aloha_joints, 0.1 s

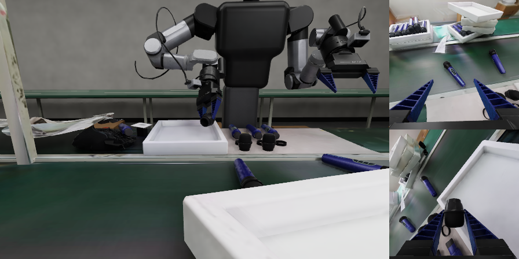R joints -25 -60 71 -140 16 84 49, 309 -202 100, 72 -9 -68, -55 -66 -50, 50. L joints -8 8 8 -137 14 84 91, 438 228 219, 79 -10 -60, -12 -99 1, 103. Camera 1073 -229 262, -97 -3 -26, -3 100 0
[-0.139, 0.142, 0.133, -2.390, 0.236, 1.470, 1.596, 1.00, -0.434, -1.047, 1.248, -2.440, 0.277, 1.464, 0.847, 0.49]

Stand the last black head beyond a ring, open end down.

[-0.139, 0.142, 0.133, -2.390, 0.236, 1.470, 1.596, 1.00, -0.477, -1.009, 1.155, -2.441, 0.122, 1.416, 0.907, 0.08]
